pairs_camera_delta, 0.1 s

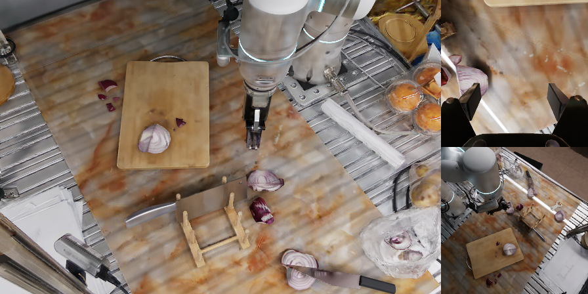R 72 -38 1014, -3 46 89, 2 -89 46, 76. Camera 999, 4 -45 -89

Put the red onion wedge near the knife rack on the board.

position x=+49 y=+71 z=-9 rotation rx=+0.2 ry=-2.3 rz=-4.5 grip=-1
